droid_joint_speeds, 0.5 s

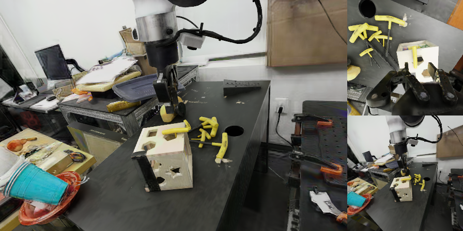R joints 8 3 11 -132 -1 139 1, 501 177 231, 5 3 -100, -30 95 1, 48. Camera 236 539 440, 53 -71 -47, -85 -48 -22

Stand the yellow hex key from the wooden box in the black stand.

[0.00, 0.09, 0.01, 0.06, -0.04, -0.04, -0.10, 0.45]
